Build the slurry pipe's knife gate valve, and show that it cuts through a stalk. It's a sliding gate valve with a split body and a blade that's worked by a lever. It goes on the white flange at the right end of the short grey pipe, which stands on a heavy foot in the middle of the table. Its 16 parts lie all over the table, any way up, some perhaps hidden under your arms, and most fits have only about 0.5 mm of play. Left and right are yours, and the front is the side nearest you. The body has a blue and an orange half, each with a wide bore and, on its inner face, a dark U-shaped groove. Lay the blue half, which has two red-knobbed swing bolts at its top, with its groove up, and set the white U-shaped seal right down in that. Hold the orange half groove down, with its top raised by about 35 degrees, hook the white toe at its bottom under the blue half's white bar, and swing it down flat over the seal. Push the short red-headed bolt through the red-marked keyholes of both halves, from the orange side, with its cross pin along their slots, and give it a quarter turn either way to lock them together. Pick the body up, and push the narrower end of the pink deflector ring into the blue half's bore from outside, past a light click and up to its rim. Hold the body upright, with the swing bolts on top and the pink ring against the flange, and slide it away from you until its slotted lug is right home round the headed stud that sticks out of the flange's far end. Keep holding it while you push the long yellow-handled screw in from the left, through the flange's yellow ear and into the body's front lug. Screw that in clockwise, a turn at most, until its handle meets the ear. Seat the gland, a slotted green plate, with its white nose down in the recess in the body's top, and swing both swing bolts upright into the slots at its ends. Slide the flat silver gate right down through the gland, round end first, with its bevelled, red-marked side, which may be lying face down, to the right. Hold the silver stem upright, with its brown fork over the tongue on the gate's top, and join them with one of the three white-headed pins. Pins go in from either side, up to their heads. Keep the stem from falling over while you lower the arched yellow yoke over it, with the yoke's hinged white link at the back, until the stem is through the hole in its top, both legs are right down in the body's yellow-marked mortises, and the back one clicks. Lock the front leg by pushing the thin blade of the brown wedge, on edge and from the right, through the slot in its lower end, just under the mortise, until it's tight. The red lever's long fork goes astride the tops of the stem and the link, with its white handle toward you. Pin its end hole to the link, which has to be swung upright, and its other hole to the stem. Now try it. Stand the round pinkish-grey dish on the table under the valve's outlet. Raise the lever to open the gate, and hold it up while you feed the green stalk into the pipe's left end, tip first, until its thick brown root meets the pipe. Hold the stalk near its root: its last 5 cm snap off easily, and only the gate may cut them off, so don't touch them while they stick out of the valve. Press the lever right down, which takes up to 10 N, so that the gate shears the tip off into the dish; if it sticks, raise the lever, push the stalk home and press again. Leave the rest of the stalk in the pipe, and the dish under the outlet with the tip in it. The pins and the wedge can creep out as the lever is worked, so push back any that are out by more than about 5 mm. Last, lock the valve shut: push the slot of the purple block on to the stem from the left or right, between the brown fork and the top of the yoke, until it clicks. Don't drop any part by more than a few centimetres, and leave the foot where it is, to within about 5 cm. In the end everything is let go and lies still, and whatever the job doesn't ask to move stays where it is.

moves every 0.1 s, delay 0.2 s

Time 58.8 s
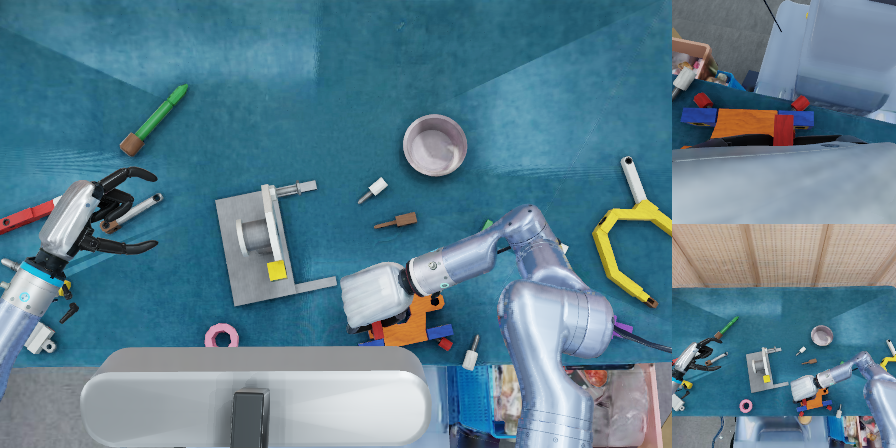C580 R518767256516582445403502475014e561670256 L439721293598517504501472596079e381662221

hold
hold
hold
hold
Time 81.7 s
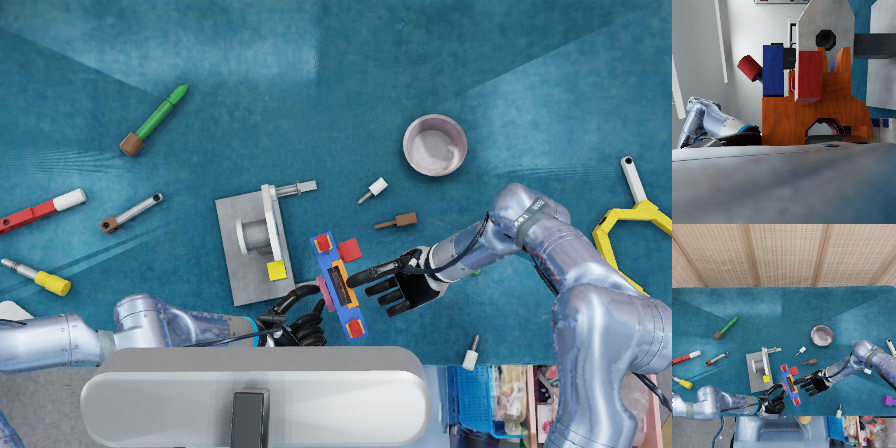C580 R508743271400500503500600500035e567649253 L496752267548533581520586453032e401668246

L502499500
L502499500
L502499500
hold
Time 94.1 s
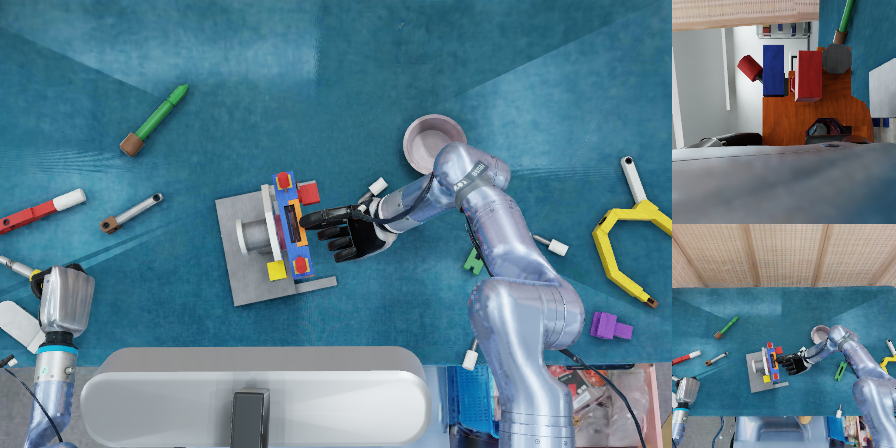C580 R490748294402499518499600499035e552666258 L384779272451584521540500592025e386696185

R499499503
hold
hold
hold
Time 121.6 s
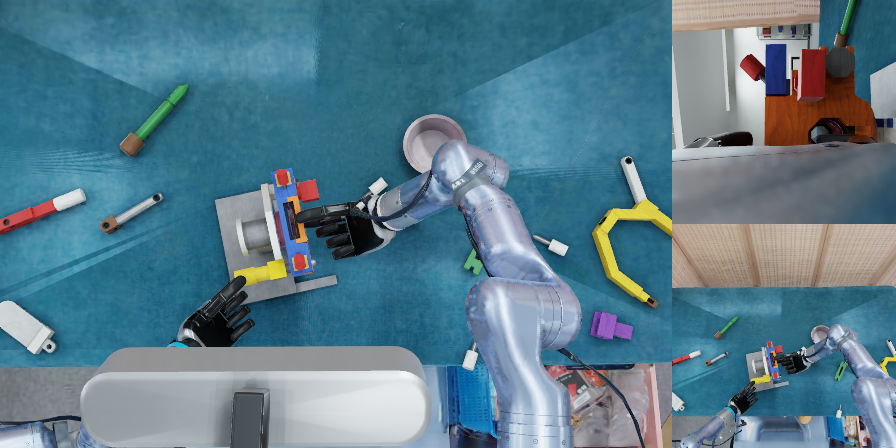C580 R489747295402499519499600500054e552666258 L466758274543480588499598522043e384689215

hold
R508500498 L496501492
R517500496 L492503485
R522500496 L490505480
R521500497 L491504480
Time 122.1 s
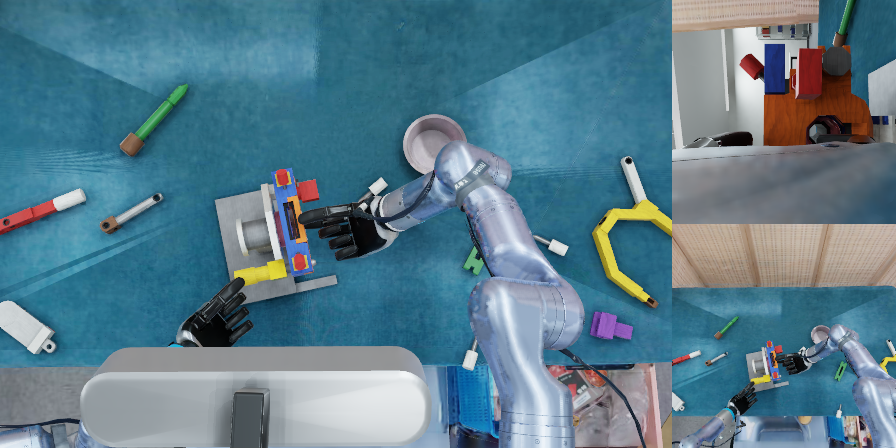C580 R491748294402499519499600500054e553666258 L465759272543480588499597522043e384689213

R517499498504496501500 L495503487
R514498500507493501500 L499501495
R520499502515487502500
R529499503522480502500
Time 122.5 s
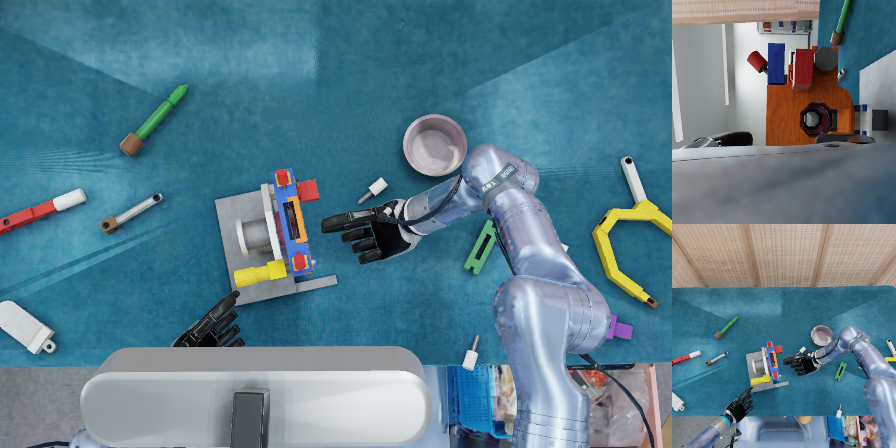C580 R499748293401498515499600503054e559665257 L462760266543481588499598522043e382689205

R533502504524479500500
R530501505524479500500
R529503505523479500500
R528504504523479499500
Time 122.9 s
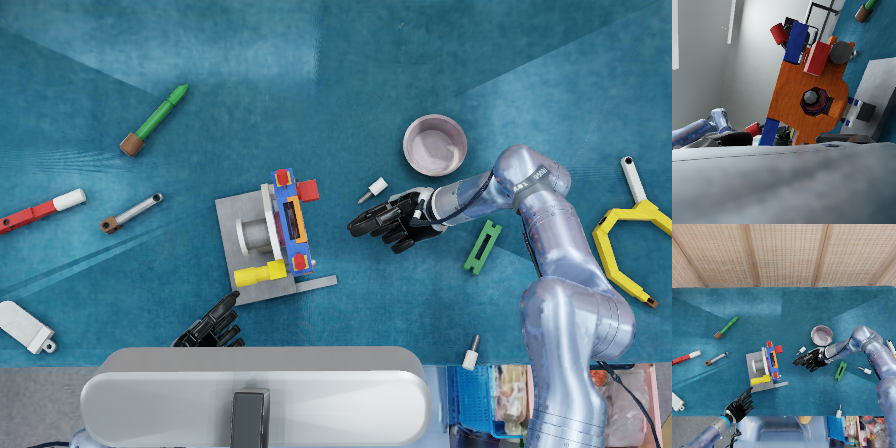C580 R511749292401497484492594532054e565665256 L462760266543481588499598522044e382689205

R527506505524479498496
R526506504524479498500
R527509503523479498500
R528509503523479498500
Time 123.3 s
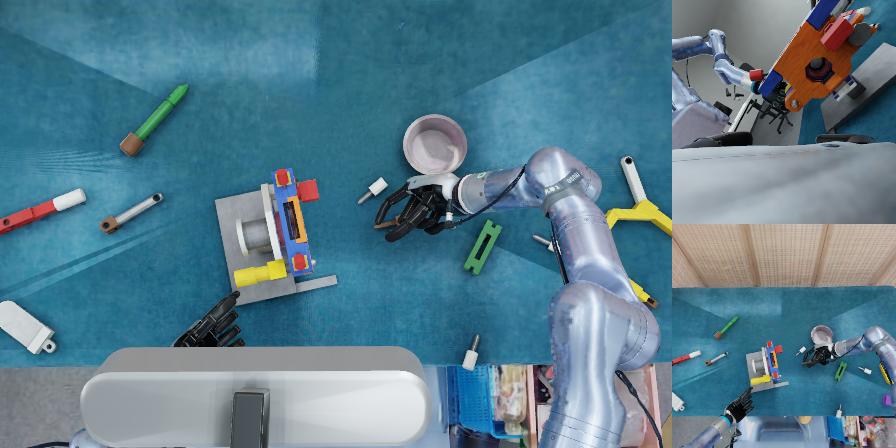C580 R523752293412510453478579557054e572666253 L462760266543480588499598522044e382689205

R530510502523480497500
R530511502524480497500
R531512500524480496500
R531512500524480496500
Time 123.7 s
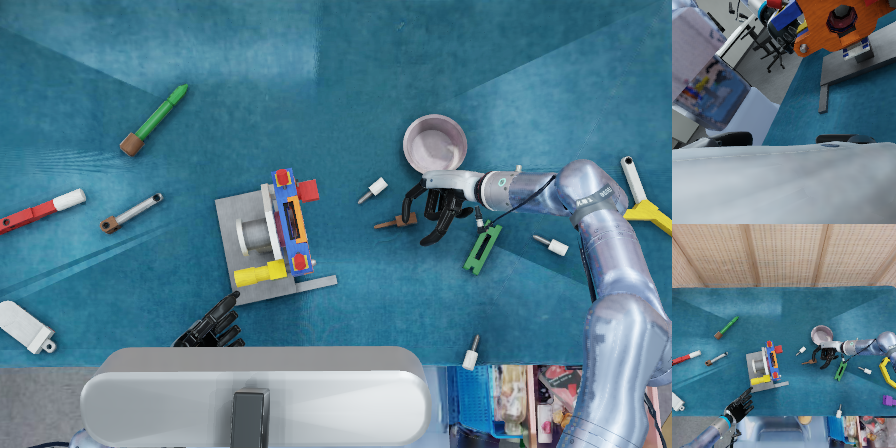C580 R535757293433534434460558571054e580667249 L462760266543480588499598522044e382689205

R531512500524481496500
R530512499524481496500
R528512497525482495500
R525511497526483495500
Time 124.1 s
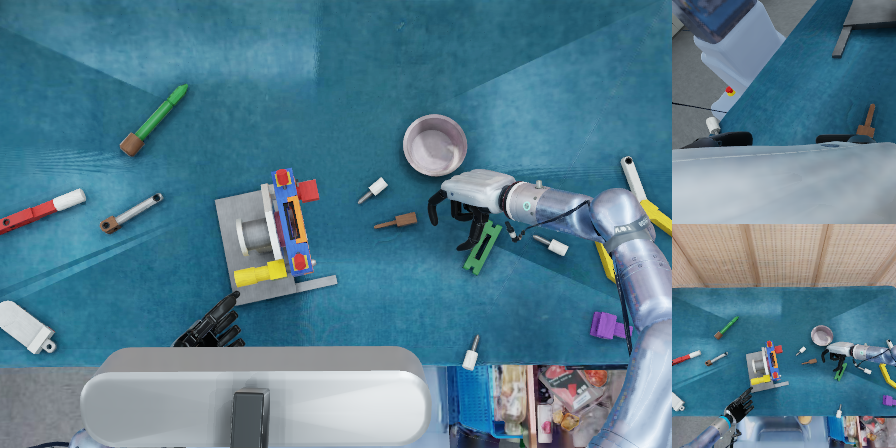C580 R549763292458562434440535572054e590670242 L462760266543480588499598522044e382689205

R521511497527484495500
R518511498527485495500
R513511496527487494500
R510511497528488493500
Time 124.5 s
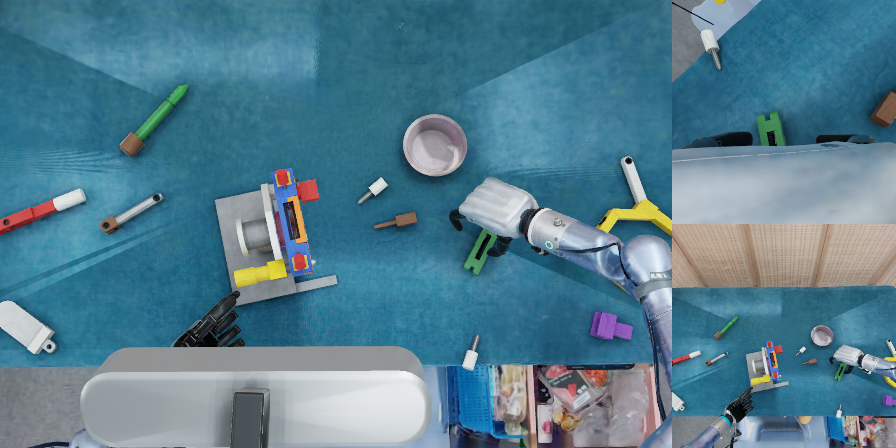C580 R560769291481587455423515563054e601676228 L462760266543480588499598522044e382689205

R506509497524490494500
R504507498520492495500
R502503499514495497500
R500502499508498499500
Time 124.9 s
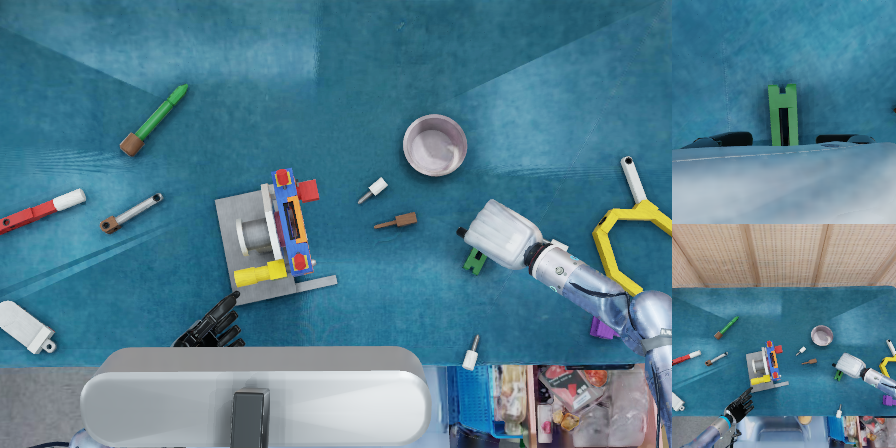C580 R565774290497599488414503551054e605687213 L462760266543480588499598522044e382689205

R500499501504499499500
hold
R499498502
R501499502
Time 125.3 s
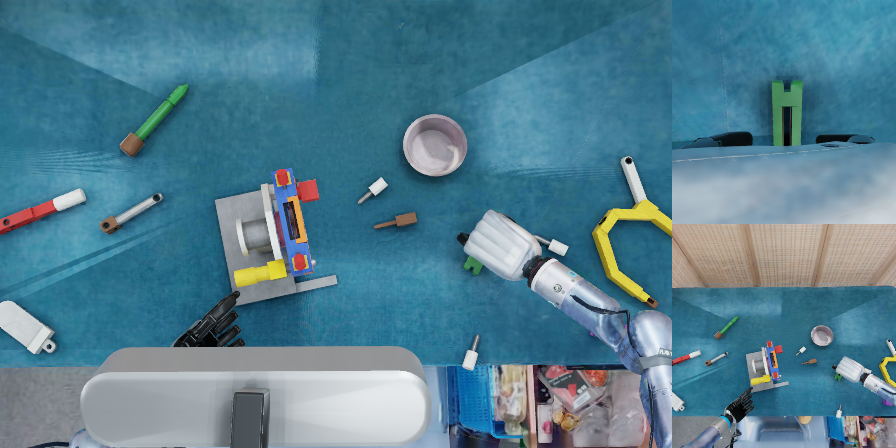C580 R566775289500600499412500548054e604692207 L462760266543480588499598522044e382689205

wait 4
R500505500
R500511500
R498513500
R498511500
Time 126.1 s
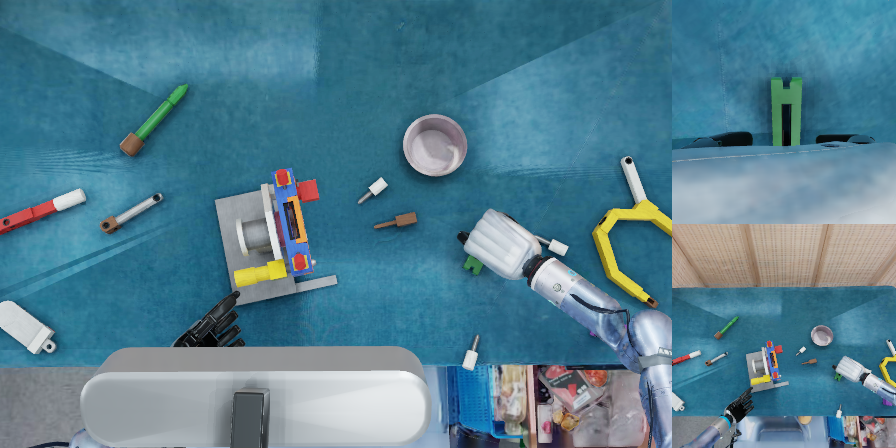C580 R566776290500600499412501548054e604693207 L462760266543480588499598522044e382689205

R498509501501500501500
R499505500
R499505500
R499506500
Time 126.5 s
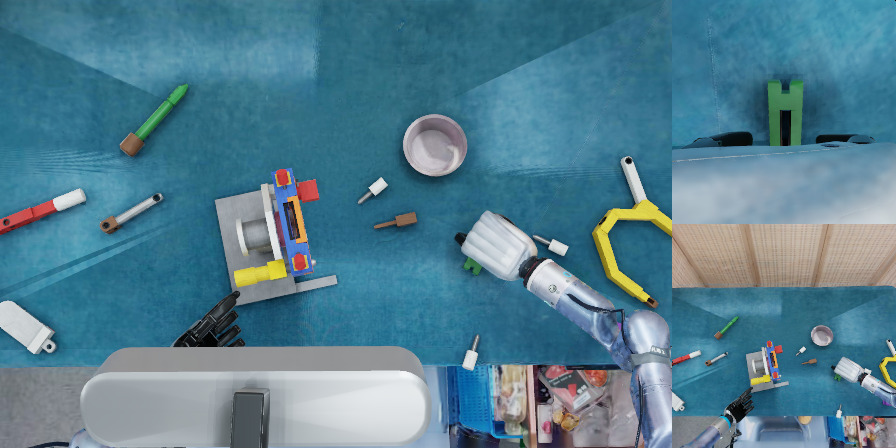C580 R566780290500600500412500548054e601696208 L462760266543480588499598522044e382689205

R498508500
R498507500
R499504500500500500460
R499501500500500500460
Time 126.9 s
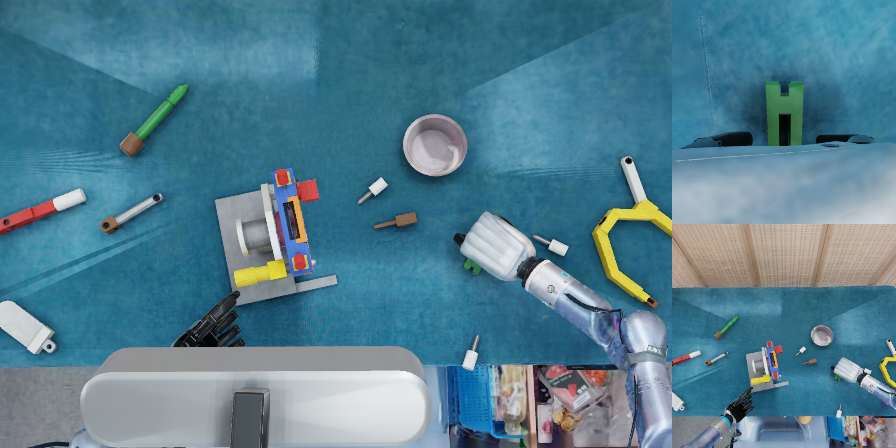C580 R566783290500600500412500548054e600698209 L462760266543480588499598522044e382689205

R499500500500500500473
R498500500500500501479
R498500499500500501479
R499500500500500500479
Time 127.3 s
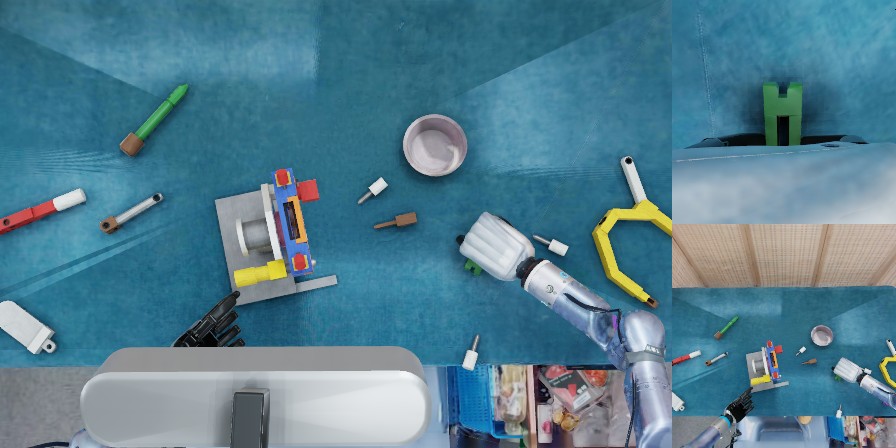C580 R566783290500600500412500548027e600699209 L462760266543480588499598522044e382689205

hold
hold
hold
hold
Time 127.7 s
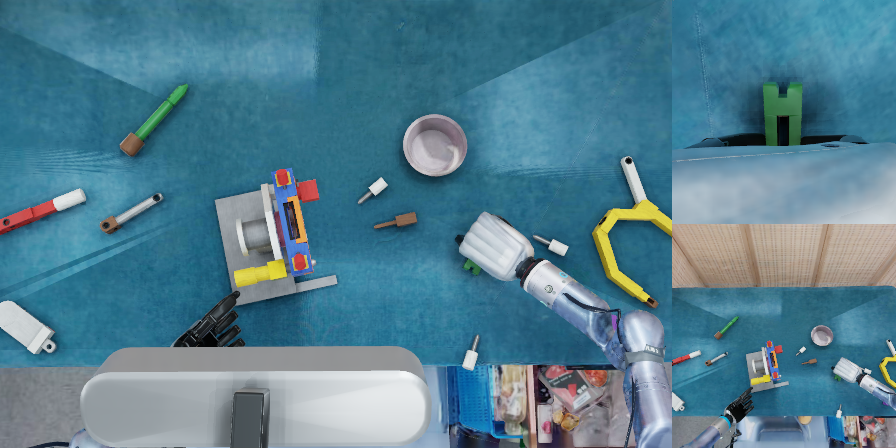C580 R565783290500600500412500548027e600698209 L462760266543480588499598522044e382689205

R500495499
R500489499
R500487500
R500487500
R493487501500498501490
R486487502501497501490
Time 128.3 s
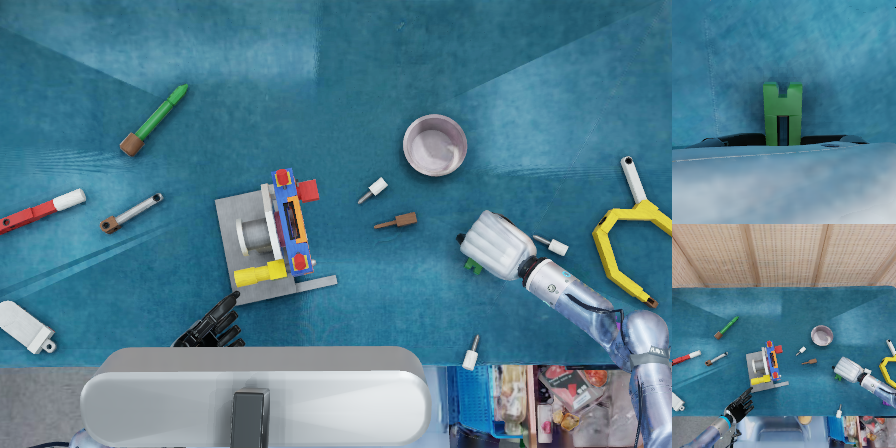C580 R565779290500600500412499548027e602696208 L462760266543480588499598522044e382689205

R468478505502492502490
R454468507502489503490
R447462508503486503490
R448464507504485502490
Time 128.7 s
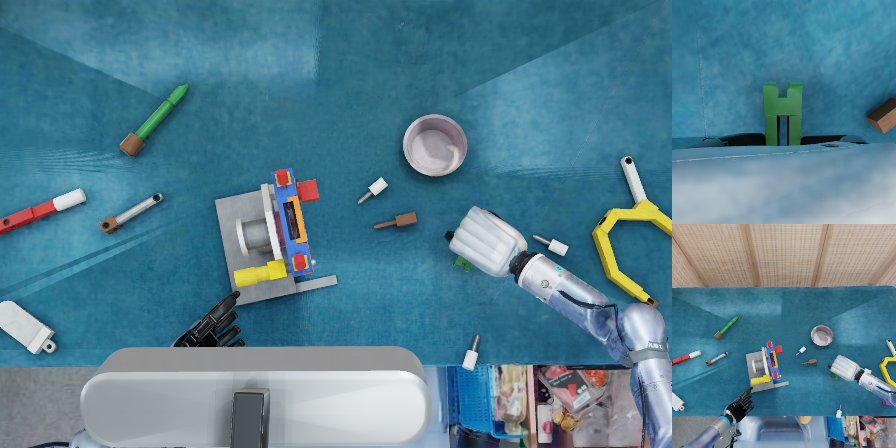C580 R557772291497600501409497542027e603692210 L462760266543480588499598522044e382689205

R449464507504484501490
R449463506503484500490
R449462505502483499490
R449463504500483498490
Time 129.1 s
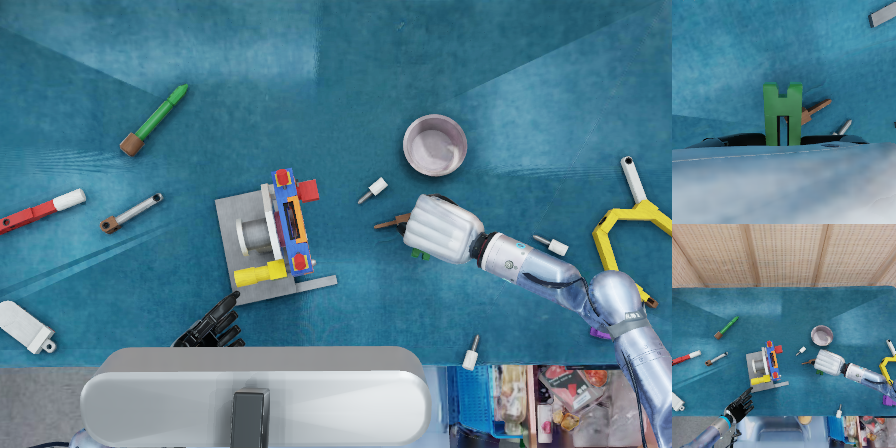C580 R536757294493600504403493522027e602685220 L462760266543480588499598522044e382689205

R448465503498485497490
R447466502496486497490
R445472502496487497490
R443477502497488497490
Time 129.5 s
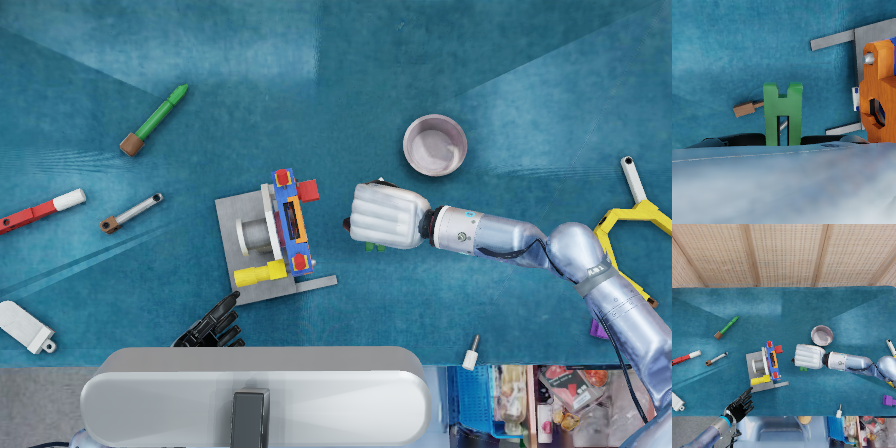C580 R514742295495600500400495500027e595675236 L462760266543480588499598522044e382689205

R449489500500490497490
R455499498503490498490
R470505498503493498490
R480504498502496499490
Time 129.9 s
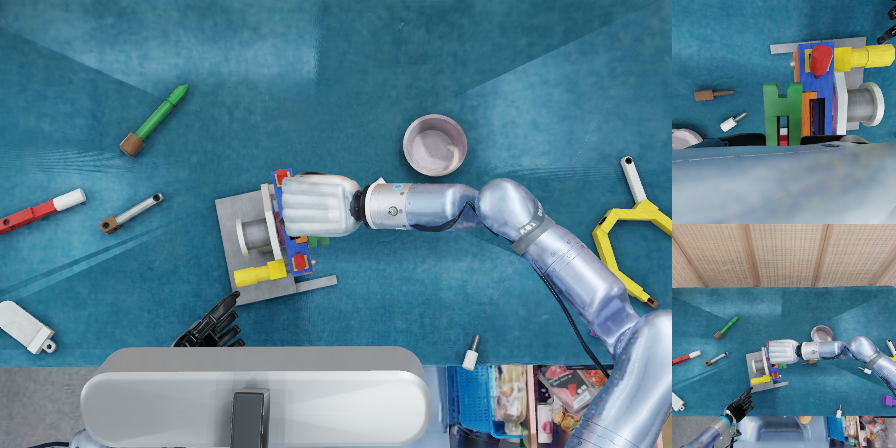C580 R493734295499600497401498484027e581668249 L462760266543480588499598522044e382689205

R493503500
R498502501
R500501502
hold
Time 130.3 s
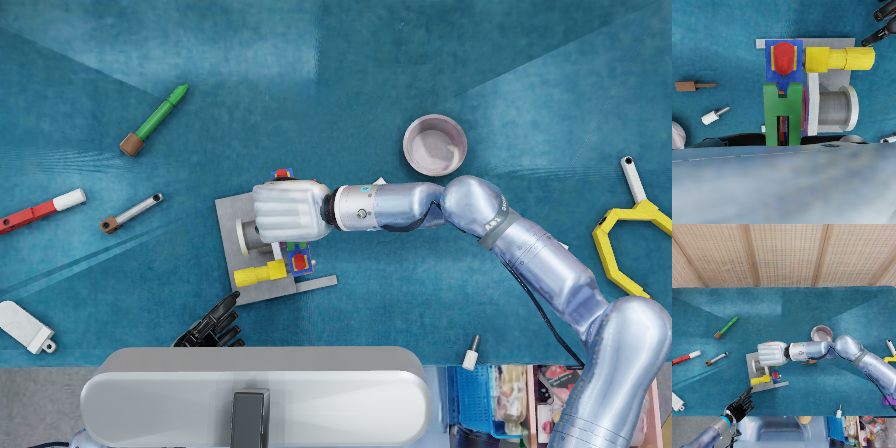C580 R486735294500600500402500479027e575669252 L462760266543480588499598522044e382689205

hold
hold
R500503499
R500505499501500500490
R500507499
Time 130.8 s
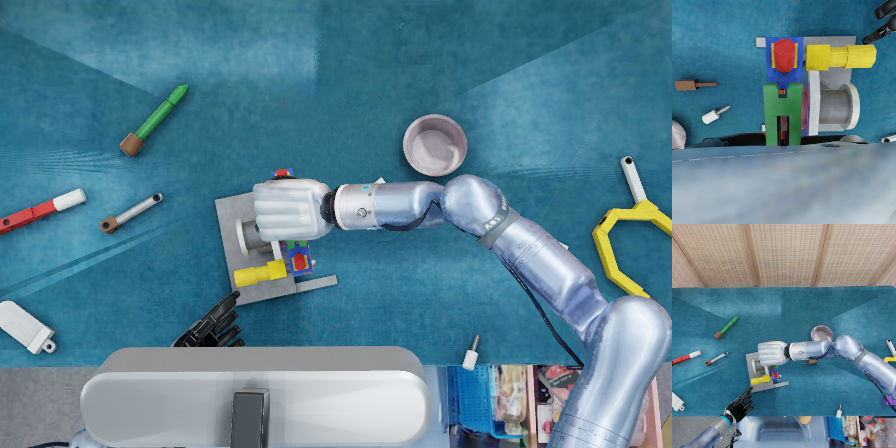C580 R486735295500600500402500479027e575669252 L462760266543480588499598522044e382689205

R499507498501500499490
R499504498
hold
hold
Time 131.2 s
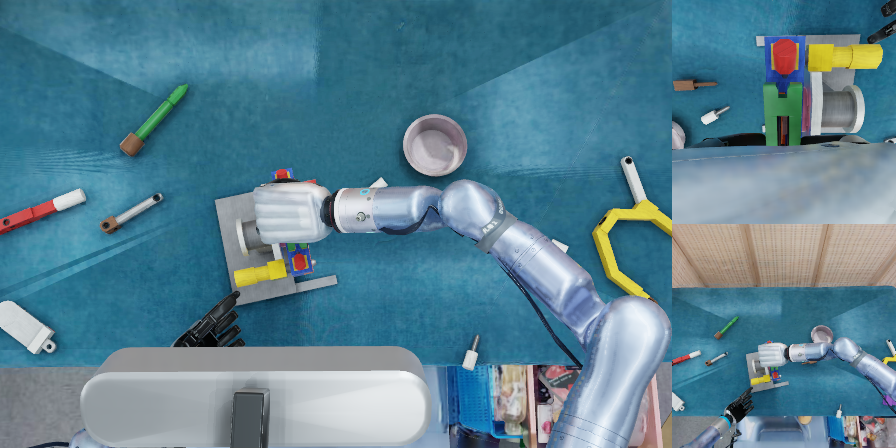C580 R486738294501600501402501479027e575670252 L462760266543480588499598522044e382689205

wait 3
R500500501499500501490
R500501501498501501490
R499502502
R499503501
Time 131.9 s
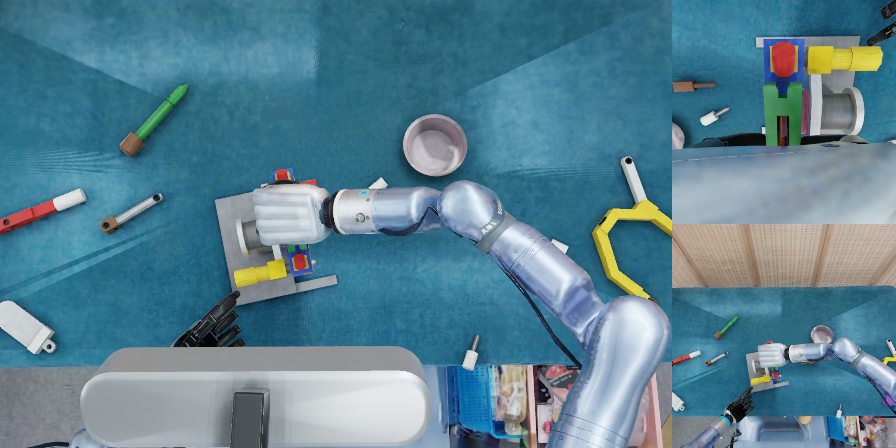C580 R486738294501600501402501479027e575671252 L462760266543480588499598522044e382689205

R500505500
R500505500
R500505500
R500504500
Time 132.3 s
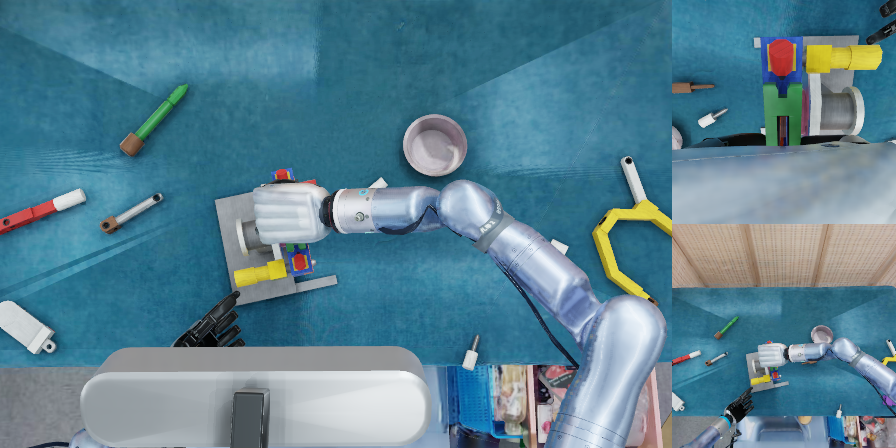C580 R485739294500600500402500480027e575672252 L462760266543480588499598522044e382689205

R500504500
R500504500
R500503500
hold
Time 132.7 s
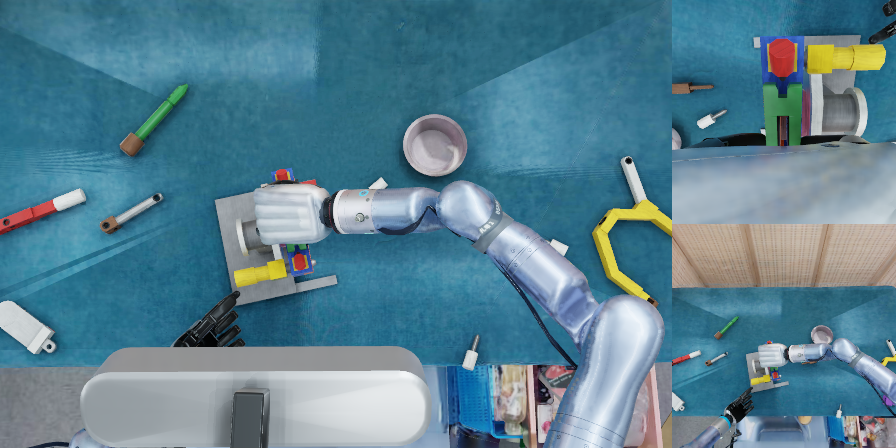C580 R486740294500600500402500480027e575673252 L462760266543480588499598522044e382689205

hold
hold
hold
hold
hold
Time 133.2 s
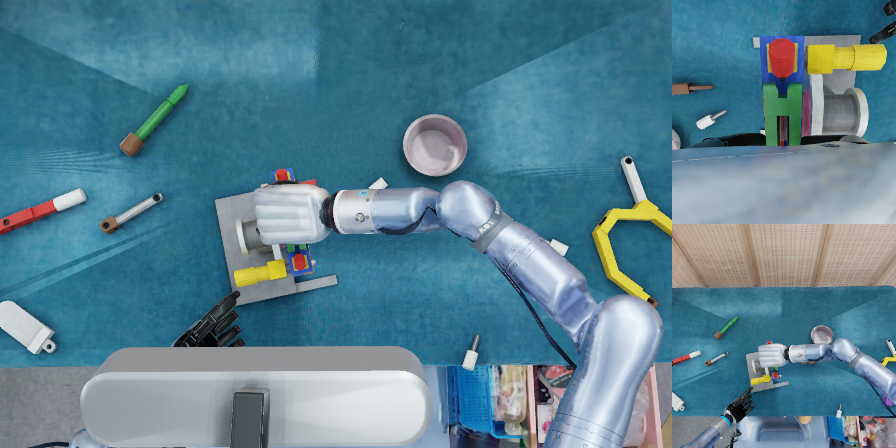C580 R486741294500600500402500480027e575673252 L462760266543480588499598522044e382689205

R500501500500500501532
R500501500500500501532
R500501500500500500522
R500499501500500500505
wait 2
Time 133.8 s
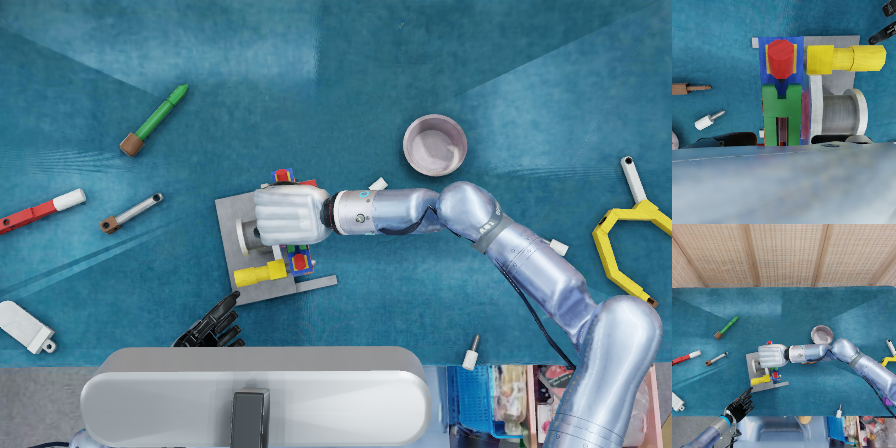C580 R485741294499600500402499480046e575674251 L462760266543480588499598522044e382689205

hold
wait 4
R500492500 L491498501
R500483500 L481496501
R499477500 L458491502
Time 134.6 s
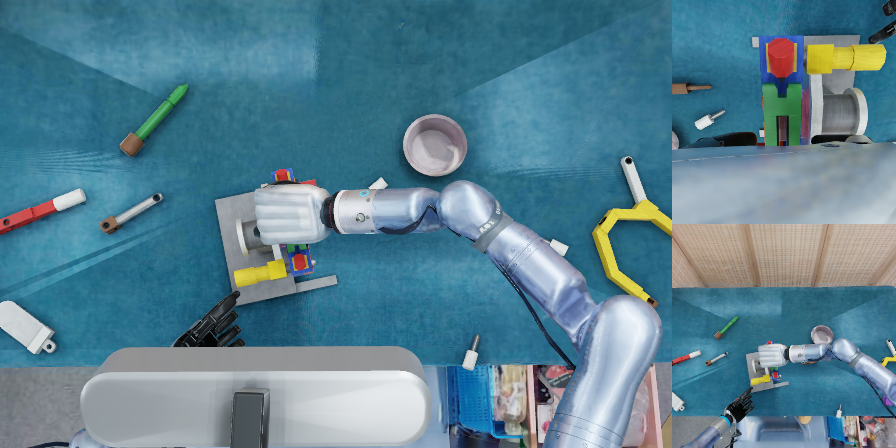C580 R486741295500600500402499480046e575673251 L462760266543480588500598522044e381688204

R499477499 L443487502
R500484497505499501500 L434487503
R500491496510499503500 L436486502
R500494489520499508496 L436486501
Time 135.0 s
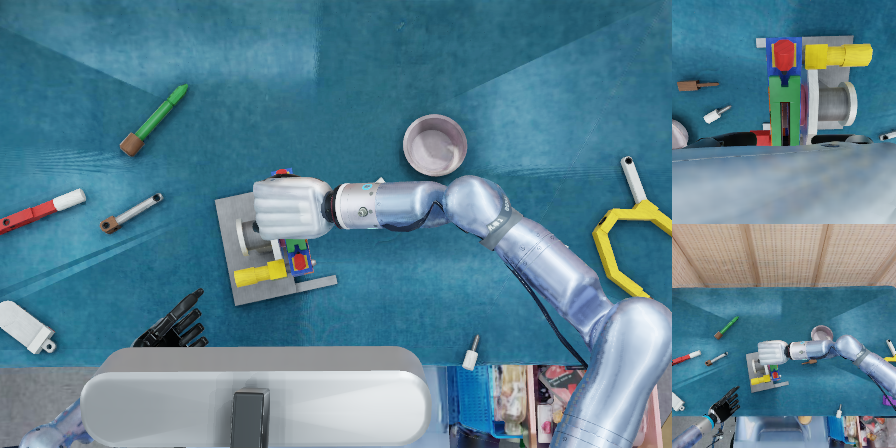C580 R486733295499600501402499480046e577669250 L445756267543480588500598522044e377677195

R498492483528499513500 L436485501
R502493463529498512500 L444487501
R508493452530499509500 L453488501
R508502454526501505495 L470491500
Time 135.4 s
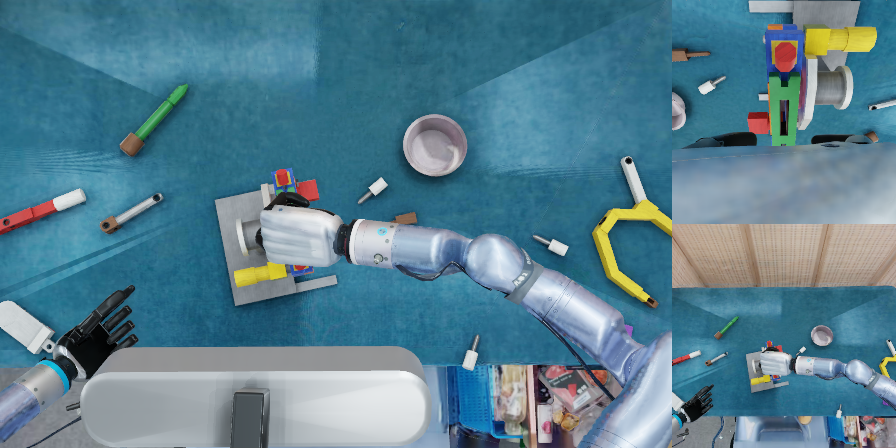C580 R487730291488594533403496477046e589678240 L420751268544481588499598522044e377669180

R505512462521504502495 L480494501
R502513475514504501500 L492497500
R499509482508503501500 L497499500
R499503493504502501500 L500499500
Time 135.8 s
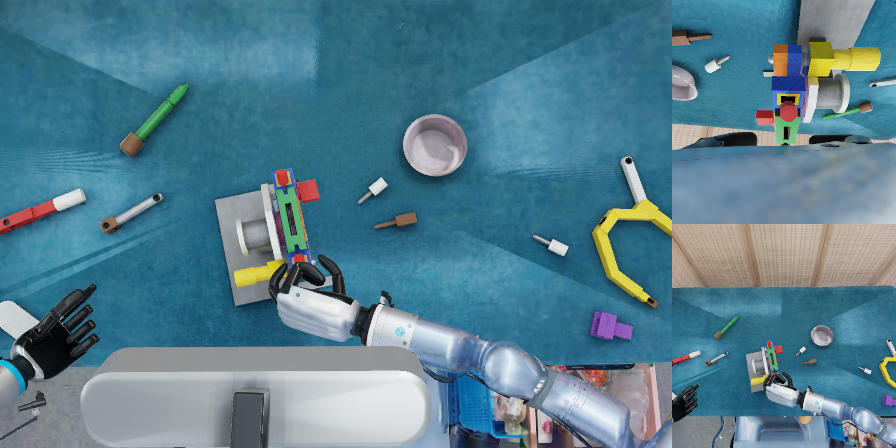C580 R491732275485574565403500478043e598696217 L408748268543481588499598522044e377668178

R498501496
R499499499
hold
hold
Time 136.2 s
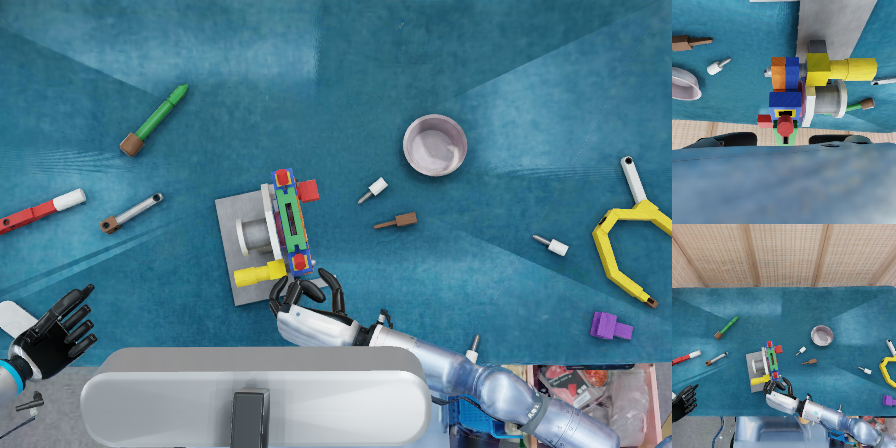C580 R491734272486571569402500480043e598701210 L408748268543481588499598522044e377668178

hold
R498503503
R497507507
R498506506
R498505506
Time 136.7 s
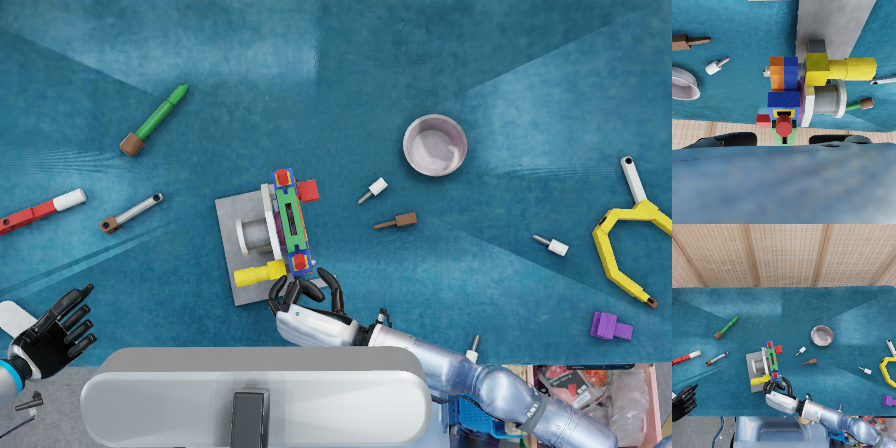C580 R490735273486571569402500480043e597702209 L408748268543481588499598522044e377668178

R498505506
R498506506499499500500
R499504503
R499503503
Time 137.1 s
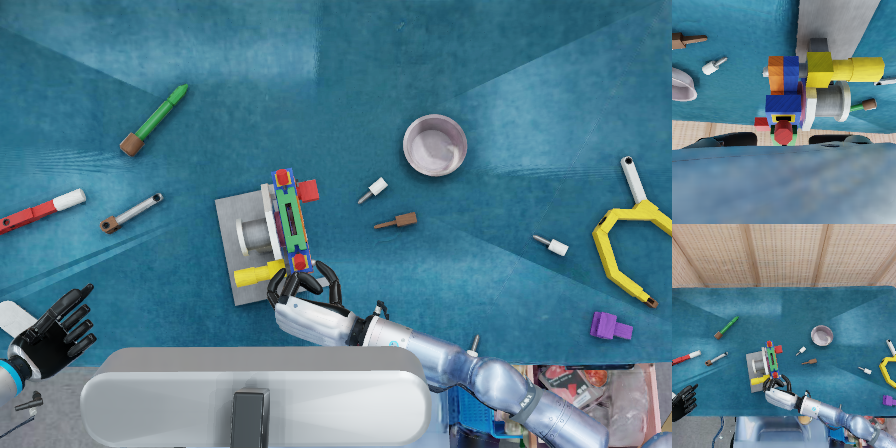C580 R490737276486571569402500480043e595705210 L408748268543481588499598522044e377668178

R498504504
R498505505
R498504505
R499502503500500500461
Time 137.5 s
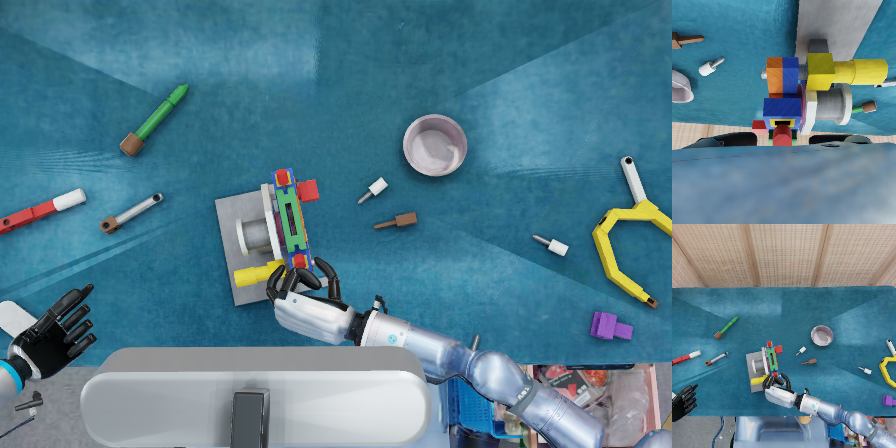C580 R489739277485571569402500479043e594706211 L408748268543481588499598522045e377668178

R500501501500500500461
R500500500500500500491
R499500500500500500491
R499500499500500500491
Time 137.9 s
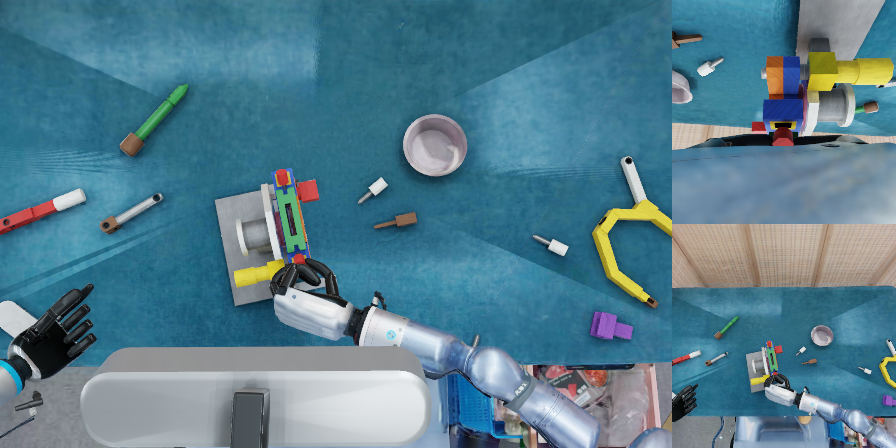C580 R489740278485571569402500479015e593706211 L408748268543481588499598522045e377668178

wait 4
R499498501493499499491
R499497503486499497491
R499497504484499496491
R499497504484499496491
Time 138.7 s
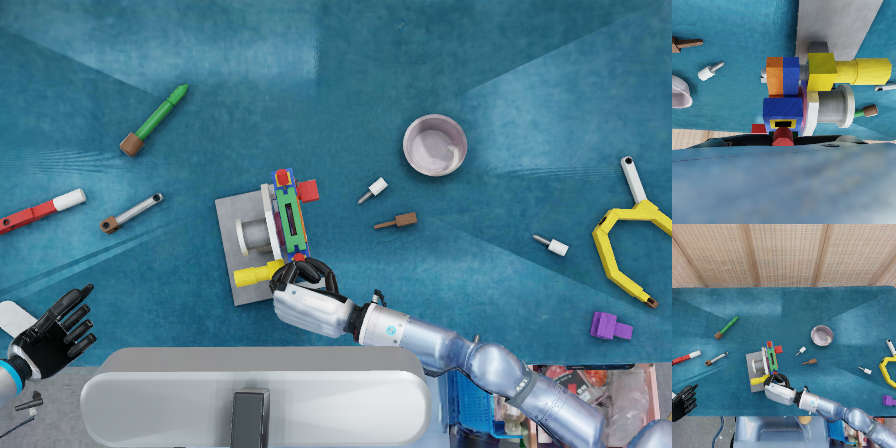C580 R489739279486576563402499479015e594702216 L408747268543481588499598522045e377668178

R499497504484499496491
R499497504484499496491
R499498505484499496491
R499498505484499496491
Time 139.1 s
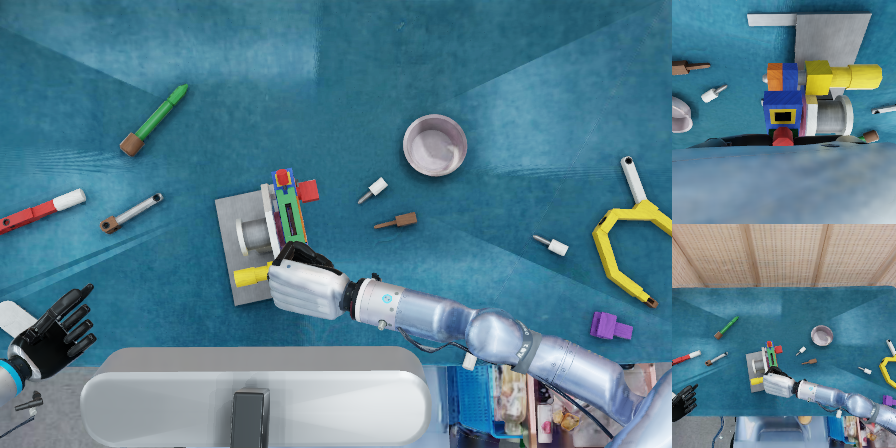C580 R488738281490590543402499479015e594686232 L408747268543481588499598522045e377668178

R499498505484499496491
R498499505484499496491
R498499505484500496491
R499499505483500496491
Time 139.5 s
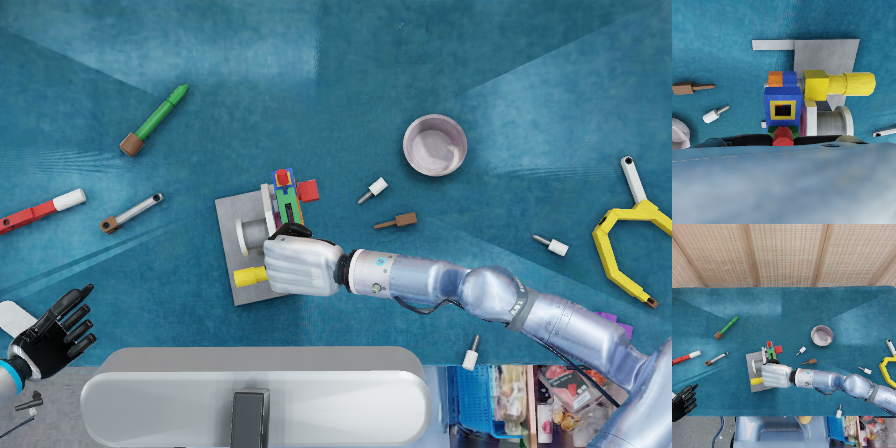C580 R488737283495598520402499479015e589675242 L408747268543481588499598522045e377668178

R499500506483499496491
R499500506483499496491
R499500504491499497491
R499500503
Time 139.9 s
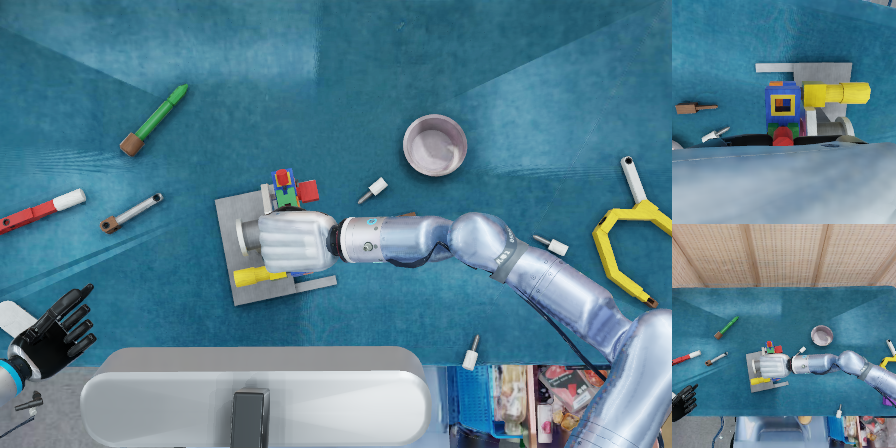C580 R487737284500600495402499479015e582669248 L408747268543481588499598522045e377668178

R500500503
R500500503
R500500503
R500500502
R500500502
R500500503
R500500503500501500531
R500500502500501500531
R500500502500501500519
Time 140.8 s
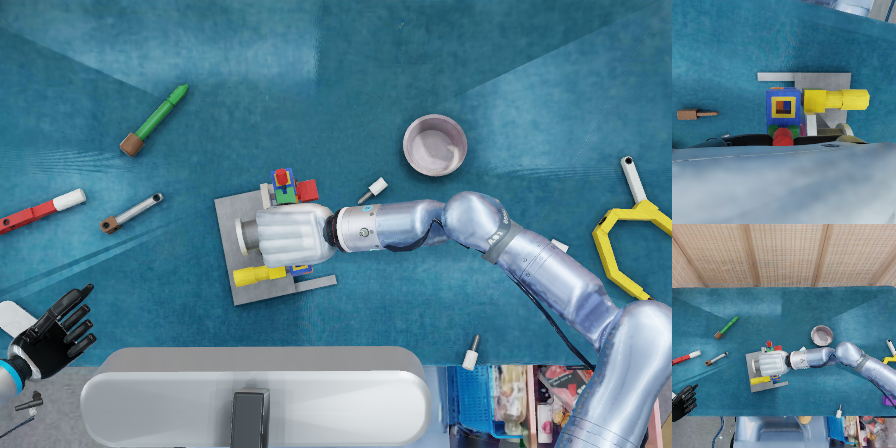C580 R487737285502599490402500478016e578668251 L408747268543481588499598522045e377668178

R500500499500500500505
hold
hold
hold
